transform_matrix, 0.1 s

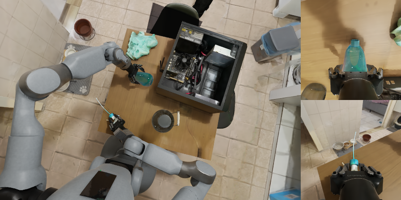R 293 140 21, 40 65 -64, 85 -52 0, 33. L 578 16 32, -7 -48 -87, 99 -15 0, 82. Camera 325 -105 1015, 13 3 -99, 25 -97 0
right matrix: 0.337 0.852 0.402 0.293 0.547 -0.524 0.653 0.140 0.767 0.000 -0.642 0.021; gripper: 0.033
left matrix: 0.129 0.989 -0.068 0.578 0.863 -0.146 -0.484 0.016 -0.489 0.004 -0.872 0.032; gripper: 0.082

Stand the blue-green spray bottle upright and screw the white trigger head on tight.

right matrix: 0.335 0.852 0.402 0.295 0.549 -0.523 0.652 0.141 0.766 0.002 -0.643 0.021; gripper: 0.010
left matrix: 0.127 0.989 -0.072 0.578 0.866 -0.146 -0.479 0.018 -0.484 -0.002 -0.875 0.031; gripper: 0.046
